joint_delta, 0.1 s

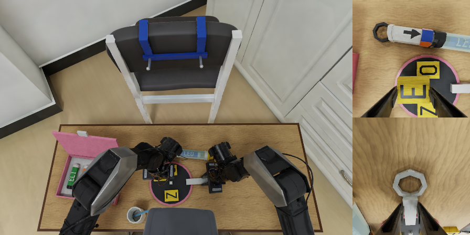R joints 27 133 -67 -3 16 112, 320 -85 313, -3 45 -89, -100 -7 -1, 22. L joints -39 135 -92 32 11 -41, 329 81 357, 1 -1 -100, 7 -100 1, 52. Camera 160 -1 1276, 41 3 -91, 2 -100 -2

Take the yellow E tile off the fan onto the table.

R498507500495494503487 L559481543470484545484
